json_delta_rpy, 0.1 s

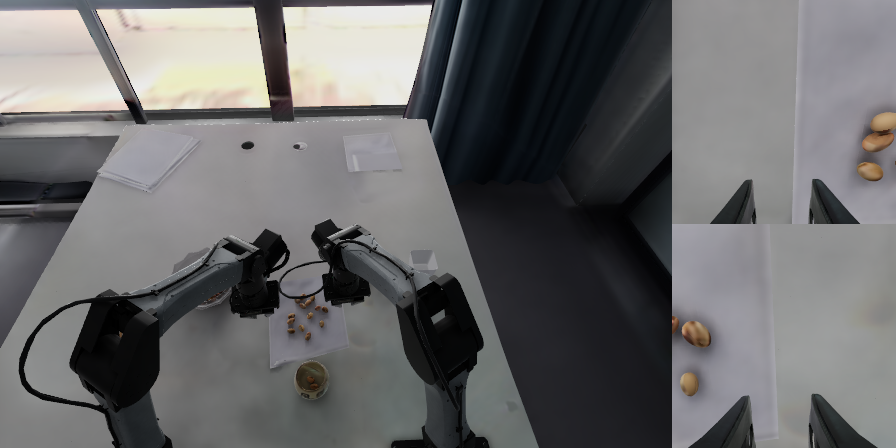R 322 -102 70, 2 -1 -100, 9 -100 2, 28. L 301 101 68, 1 1 -100, 11 -99 -1, 27. Camera -71 -62 857, 63 -2 -78, -4 -100 0

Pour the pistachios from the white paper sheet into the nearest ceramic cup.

{"right": {"position": {"x": 0.0, "y": 0.2, "z": -3.0}}, "left": {"position": {"x": -0.1, "y": -0.3, "z": -2.9}}}
